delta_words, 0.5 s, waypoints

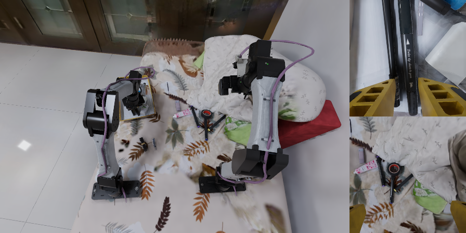R 241 550 476, -2 88 48, 100 0 4, 94. L -218 828 594, -14 96 24, 89 2 45, 25. Camera 868, 0 84 54, 100 0 0

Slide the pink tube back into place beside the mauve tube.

R right 0 L right 109 up 53 near 17 tipaway 3 cw 5 tipright 3 close 1
